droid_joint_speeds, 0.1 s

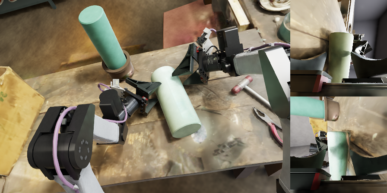R joints 5 123 72 10 -58 39, 439 -38 77, 32 88 -35, 10 -40 -91, 87. L joints -7 115 36 59 30 -71, 409 64 58, 75 -59 -29, 13 -30 94, 87. Camera 2 -5 701, 52 14 -84, -9 -97 -22

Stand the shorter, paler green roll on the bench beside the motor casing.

[-0.01, 0.13, 0.03, 0.30, -0.11, 0.23, 0.00, 0.05, 0.09, 0.19, -0.23, 0.21, 0.07, 0.00]
